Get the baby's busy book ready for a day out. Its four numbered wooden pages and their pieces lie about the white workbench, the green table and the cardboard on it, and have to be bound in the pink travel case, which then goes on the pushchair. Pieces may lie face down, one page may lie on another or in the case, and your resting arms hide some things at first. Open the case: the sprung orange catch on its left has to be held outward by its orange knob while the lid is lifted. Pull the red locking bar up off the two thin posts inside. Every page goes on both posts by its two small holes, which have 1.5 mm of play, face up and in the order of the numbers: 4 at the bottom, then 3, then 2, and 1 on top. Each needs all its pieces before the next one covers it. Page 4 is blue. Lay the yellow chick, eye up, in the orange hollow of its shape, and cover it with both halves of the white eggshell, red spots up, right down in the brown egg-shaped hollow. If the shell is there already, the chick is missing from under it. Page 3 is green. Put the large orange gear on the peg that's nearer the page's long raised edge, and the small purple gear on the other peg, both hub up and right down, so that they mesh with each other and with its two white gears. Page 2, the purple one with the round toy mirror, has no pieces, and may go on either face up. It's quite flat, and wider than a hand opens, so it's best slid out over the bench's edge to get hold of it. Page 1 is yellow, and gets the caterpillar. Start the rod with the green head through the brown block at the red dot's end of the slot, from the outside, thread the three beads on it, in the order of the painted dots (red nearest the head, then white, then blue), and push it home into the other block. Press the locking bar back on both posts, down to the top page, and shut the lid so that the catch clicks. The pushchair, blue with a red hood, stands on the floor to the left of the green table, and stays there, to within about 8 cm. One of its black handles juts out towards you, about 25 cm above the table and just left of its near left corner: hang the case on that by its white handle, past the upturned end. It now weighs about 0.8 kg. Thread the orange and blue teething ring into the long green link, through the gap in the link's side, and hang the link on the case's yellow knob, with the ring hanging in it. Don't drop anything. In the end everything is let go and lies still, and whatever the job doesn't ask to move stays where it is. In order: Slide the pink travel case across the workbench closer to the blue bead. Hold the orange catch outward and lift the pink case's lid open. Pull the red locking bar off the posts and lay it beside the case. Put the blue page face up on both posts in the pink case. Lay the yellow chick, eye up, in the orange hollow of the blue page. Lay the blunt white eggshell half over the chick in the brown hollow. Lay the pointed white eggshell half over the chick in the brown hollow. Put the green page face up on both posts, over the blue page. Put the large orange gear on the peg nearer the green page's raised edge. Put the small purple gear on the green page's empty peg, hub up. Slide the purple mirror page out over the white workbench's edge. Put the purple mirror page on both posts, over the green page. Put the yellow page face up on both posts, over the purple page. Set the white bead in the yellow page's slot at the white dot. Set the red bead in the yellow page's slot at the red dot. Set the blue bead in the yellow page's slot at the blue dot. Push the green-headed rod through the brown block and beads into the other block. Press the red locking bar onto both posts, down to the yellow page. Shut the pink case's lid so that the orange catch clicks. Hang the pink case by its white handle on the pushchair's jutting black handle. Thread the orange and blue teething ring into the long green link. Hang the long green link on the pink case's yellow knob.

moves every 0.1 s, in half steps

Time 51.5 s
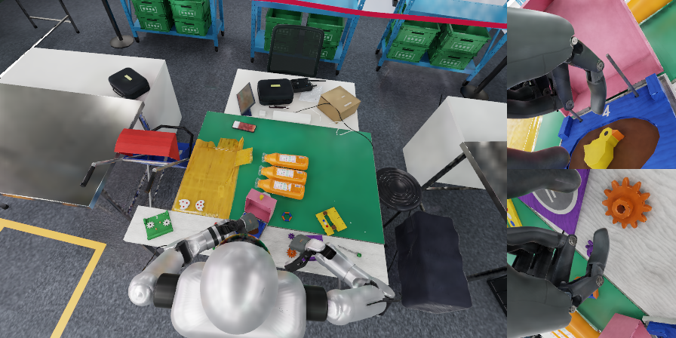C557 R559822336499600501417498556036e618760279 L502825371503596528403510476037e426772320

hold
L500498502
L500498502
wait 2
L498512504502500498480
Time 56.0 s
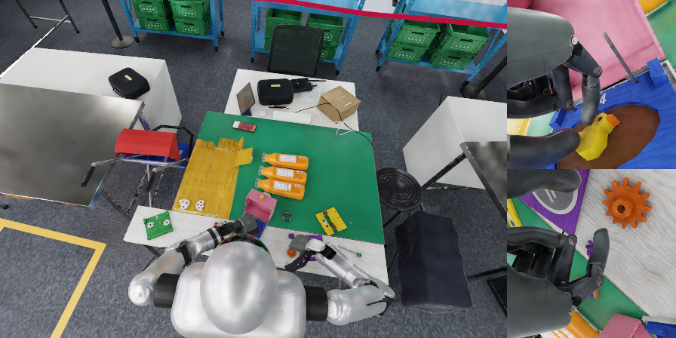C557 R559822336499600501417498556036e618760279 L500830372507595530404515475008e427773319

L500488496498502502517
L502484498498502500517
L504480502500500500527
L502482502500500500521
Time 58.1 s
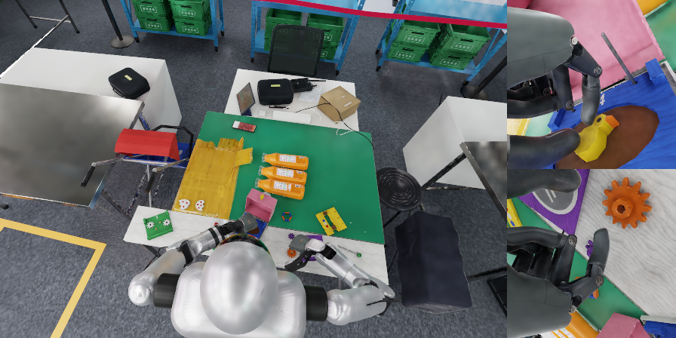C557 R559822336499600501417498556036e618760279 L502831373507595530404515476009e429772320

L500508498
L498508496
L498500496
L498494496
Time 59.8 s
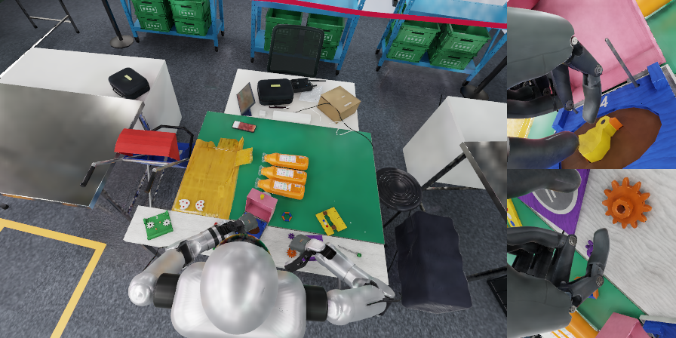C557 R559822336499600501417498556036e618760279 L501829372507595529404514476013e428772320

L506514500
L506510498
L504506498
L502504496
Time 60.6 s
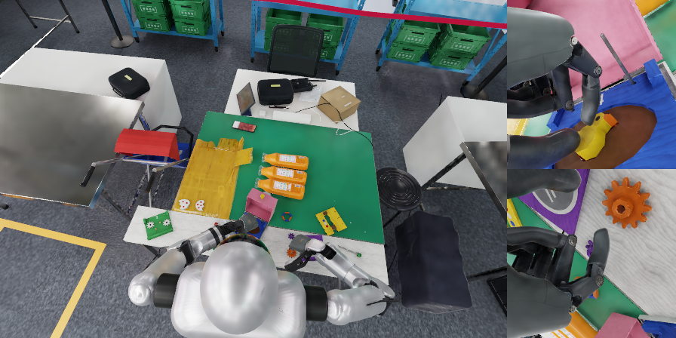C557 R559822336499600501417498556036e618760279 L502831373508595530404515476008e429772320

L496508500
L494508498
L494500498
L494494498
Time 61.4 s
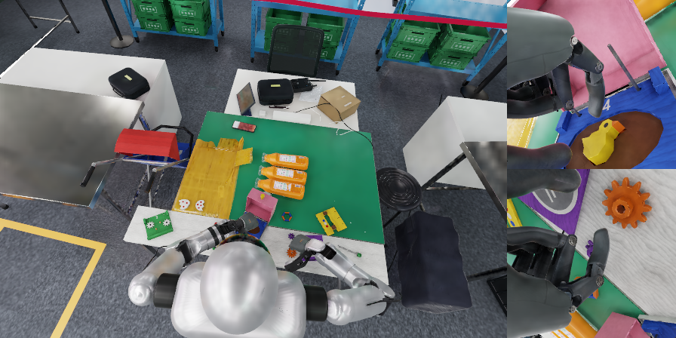C557 R559822336499600501417498556036e618760279 L502827372506595529404514476035e427772320

L504488500502500500510
L500496500
hold
hold
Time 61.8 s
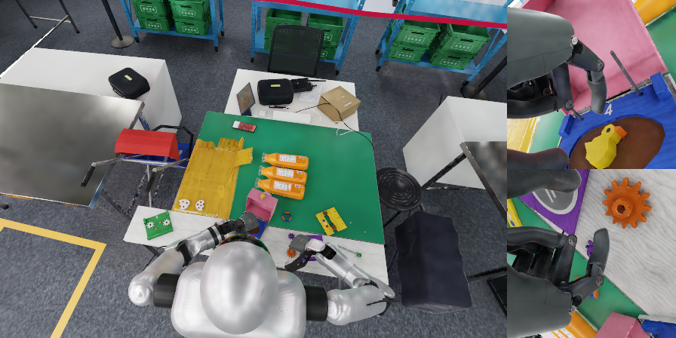C557 R559822336499600501417498556036e618760279 L502826372506595530404514476039e427772321

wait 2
L502502498499512508507
L504502498497526516507
L506498504497530520509
L508498503499530520507
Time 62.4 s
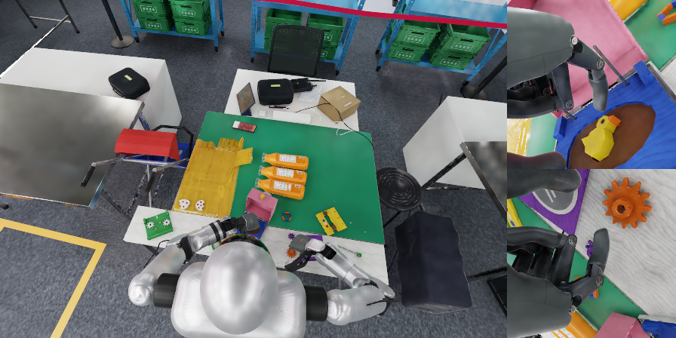C557 R559822336499600501417498556036e618760279 L502827371501596527401504490046e429769324

L508500501499526518508
L506504502499524516506
L506504502501514508500
L504506502
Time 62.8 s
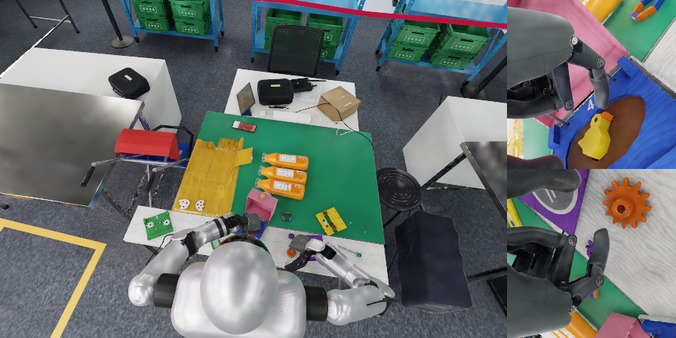C557 R559822336499600501417498556036e618760279 L503828371495596527400493506051e433765328

L504510500
L504510498
L504506498
L502502498
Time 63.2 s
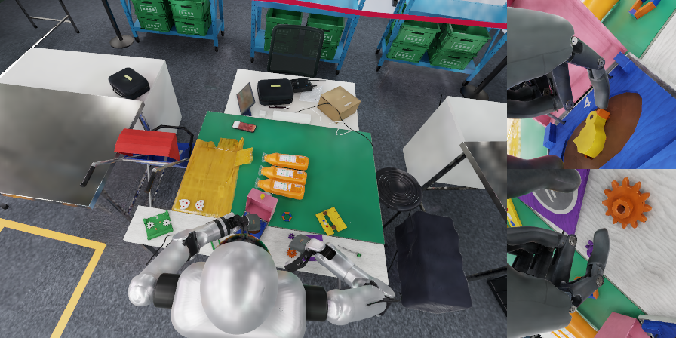C557 R559822336499600501417498556036e618760279 L503830372495596527400493505051e434765328

hold
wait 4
L502504498
L500506500
L496506500
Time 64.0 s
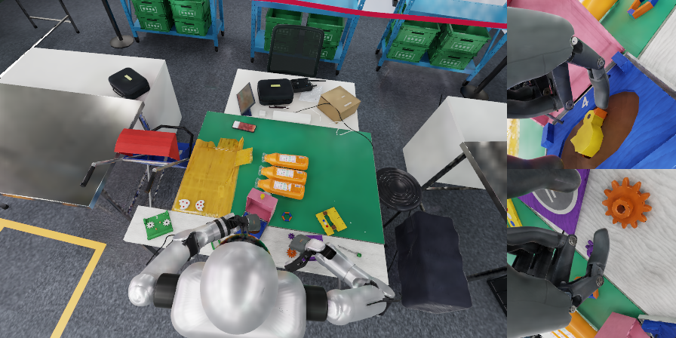C557 R559822336499600501417498556036e618760279 L503831372495596527400494506051e435765328

L494504500
L494502500
L492502503
L494502500
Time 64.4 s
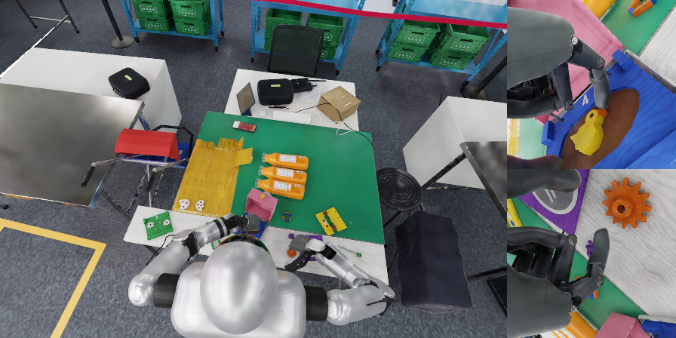C557 R559822336499600501417498556036e618760279 L502831372496596527400494506051e434765328

L494500500
L500496500
L504494502
L502476502
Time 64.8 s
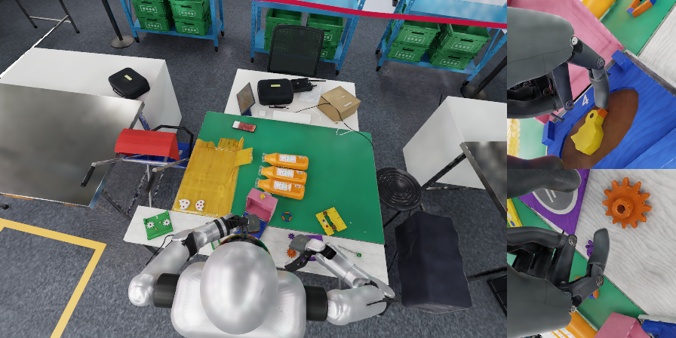C557 R559822336499600501417498556036e618760279 L502831371495596527400493506051e434765328

L500460504
L497472508
L495490508
L496498504
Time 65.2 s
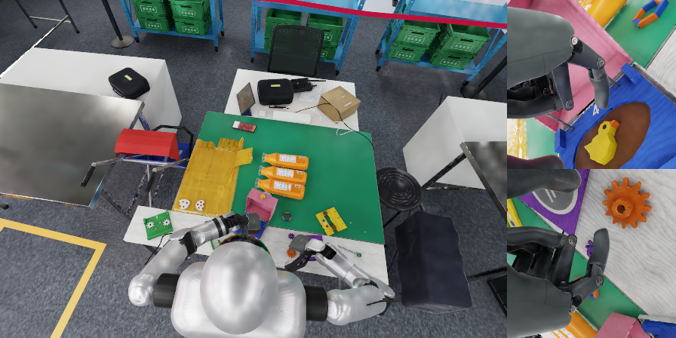C557 R559822336499600501417498556036e618760279 L503826371495596527400493507051e431764329

L496500504
L498498504
L498498504
L498500504
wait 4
L480476507496488496505
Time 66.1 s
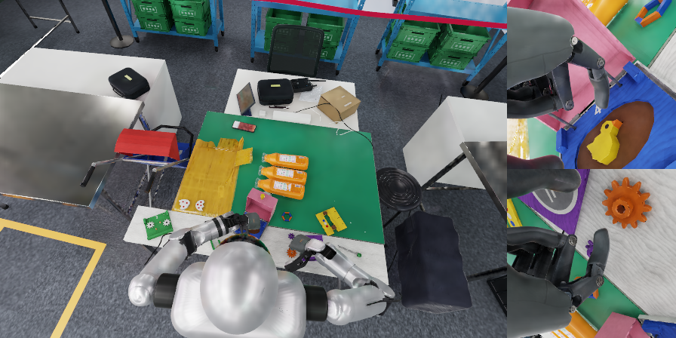C557 R559822336499600501417498556036e618760279 L502824372495596526400494504052e429765329

L461450517493476492505
L426452531491458485510
L401464539486442479509
L387476542482436479511
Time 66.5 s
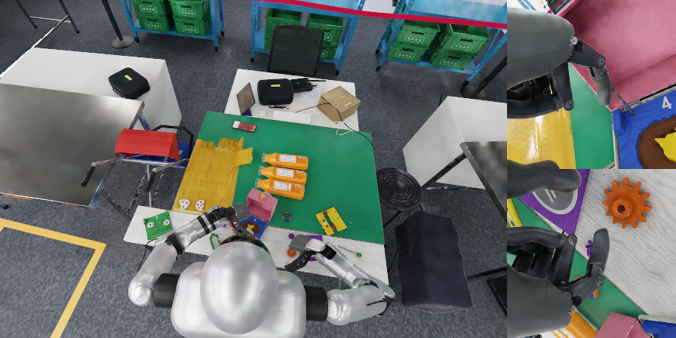C557 R559822336499600501417498556036e618760279 L487815379500599517405505470062e416768326

L391478540482436477509
L393488540484436477509
L390498538484436479507
L392510538482438479506
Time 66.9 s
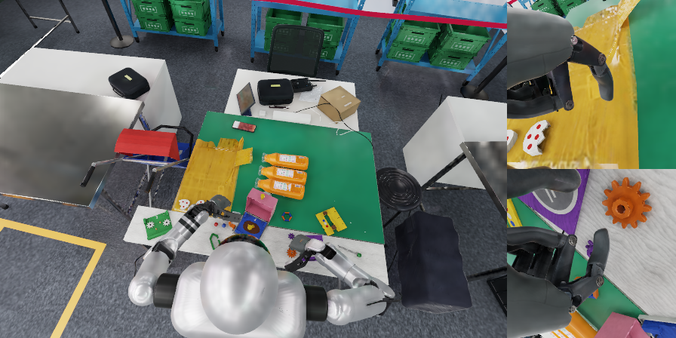C557 R559822336499600501417498556036e618760279 L464811389511599508431514429070e407773318

L394518538482438477500
L393530540482436477500
L395540540482436479500
L398542537482436477500
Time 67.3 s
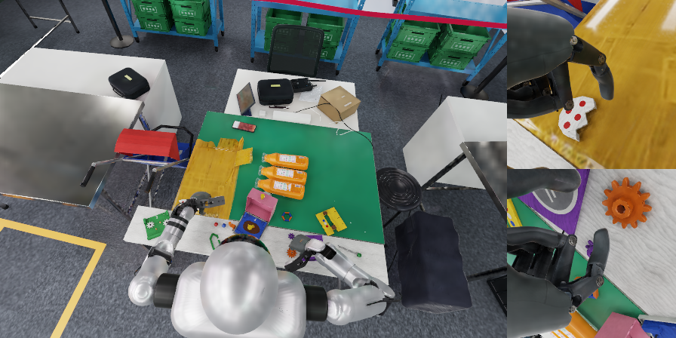C557 R559822336499600501417498556036e618760279 L441817398524597505474512404072e406775314

L400540537484436477500
L443526520491464487500
L490506505498492496500
L508500501
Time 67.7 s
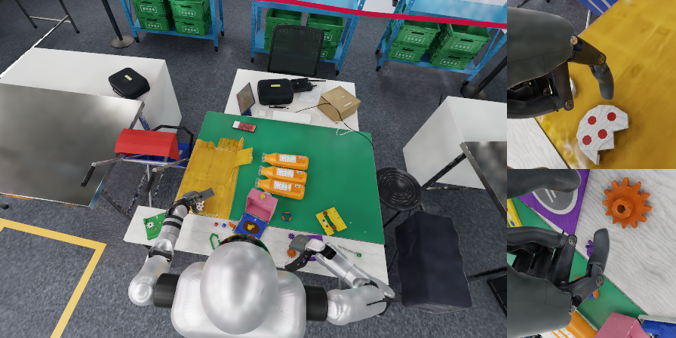C557 R559822336499600501417498556036e618760279 L431821402531595506496507400072e407775314

L506500500
L506500500
L504500500
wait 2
L503518508
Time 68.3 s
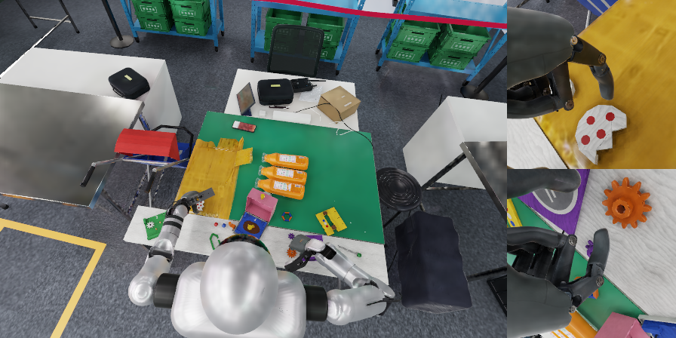C557 R559822336499600501417498556036e618760279 L431822402531595506496508400072e407775315

L501536518
L501538518498500500496
L501530516
L501524508
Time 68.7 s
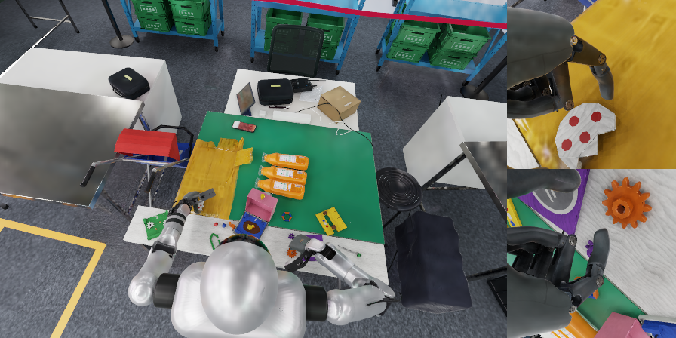C557 R559822336499600501417498556036e618760279 L432829405531595505496507400072e410772320

L500520502
L500514500500498500493
L500508502500498500493
L500502502500500500491
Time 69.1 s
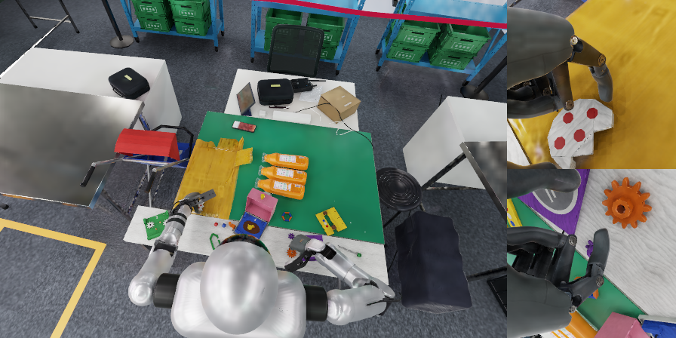C557 R559822336499600501417498556036e618760279 L432832405531595506496507400062e411772321

L500500500500500500493
L500500500500500500460
L500502500500500500460
L498502500500500500460
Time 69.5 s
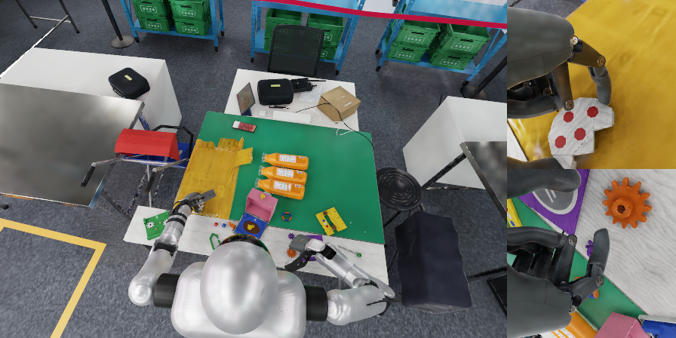C557 R559822336499600501417498556036e618760279 L432832405531595506496507400057e411771321

L500502500500500500460
L500502500500500500460
hold
hold
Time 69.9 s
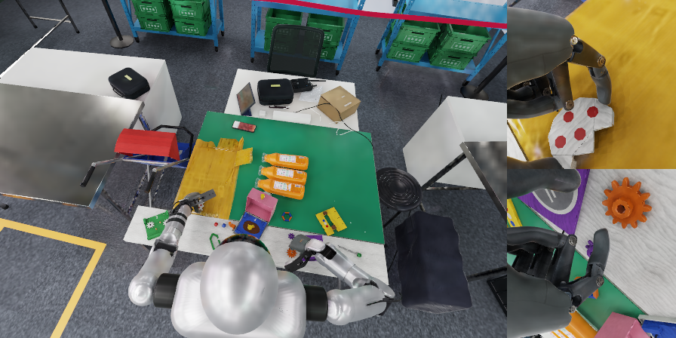C557 R559822336499600501417498556036e618760279 L432832405531595506496507400057e411772321

hold
L500480500
L502460498
L529436486502506500490
L558426470500512500490
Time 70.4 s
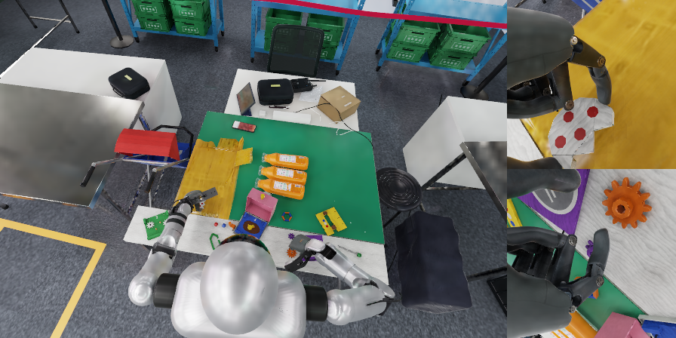C557 R559822336499600501417498556037e618760279 L435824404530595505494507400056e410773318

L585434460500516498490
L597448455502518498490
L609470450500520500490
L614486448500522500490
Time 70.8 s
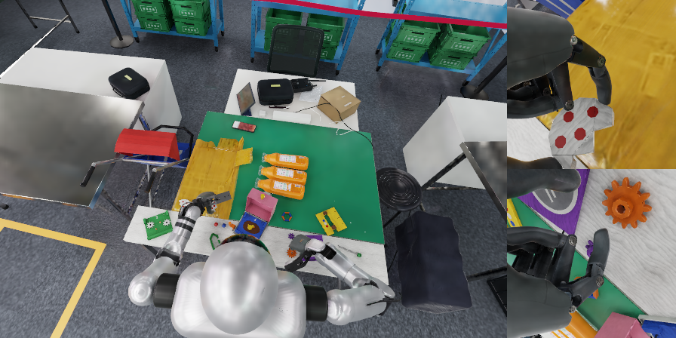C557 R559822336499600501417498556037e618760279 L456813394530595500480507402056e416777312

L616494445500522500490e564512475
L614496446500522500490e568510475
L618500447498522496490
L616506447500522498490
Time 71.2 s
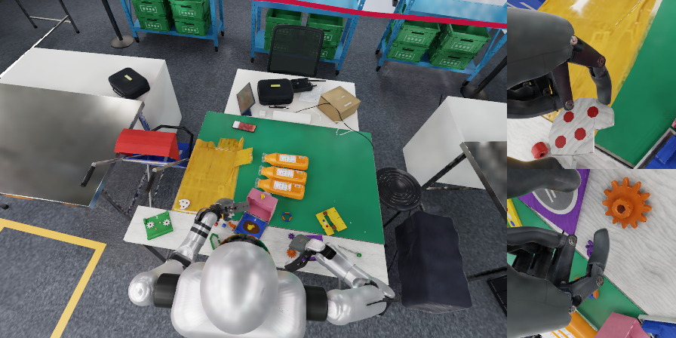C557 R559822336499600501417498556037e618760279 L480813384529595496465507407056e428778309

L607532450500520498490
L601554453498518498490
L570568465498514502490
L550568476500510500490
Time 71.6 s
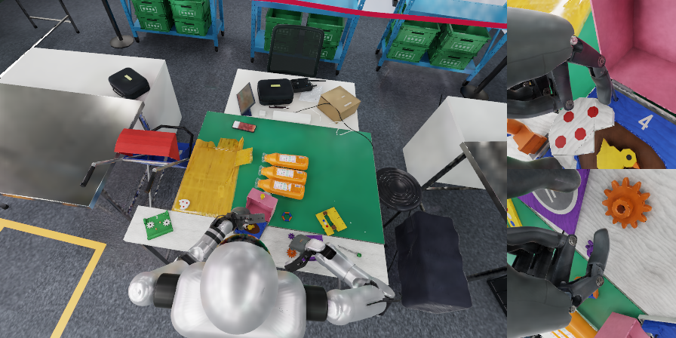C557 R559822336499600501417498556037e618760279 L498824376529595493454507411056e436777308

L521542490
L508510495
L502496504
hold
